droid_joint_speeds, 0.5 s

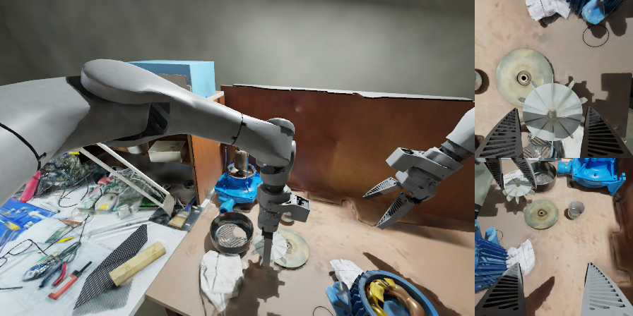R joints 85 -77 -152 -80 39 -4 71, 492 -421 203, 11 40 -91, 96 -27 0, 119. L joints -52 3 113 -90 -55 57 -42, 441 -85 105, 1 -3 -100, -96 28 -2, 120. Base. Camera 44 22 651, 87 -1 -50, -1 -100 0

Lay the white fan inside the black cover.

[0.00, 0.00, 0.00, 0.00, 0.00, 0.00, 0.00, 0.00, 0.13, 0.38, 0.05, 0.46, 0.43, -0.12, -0.44, 0.02, 0.000, 0.000, 0.000]
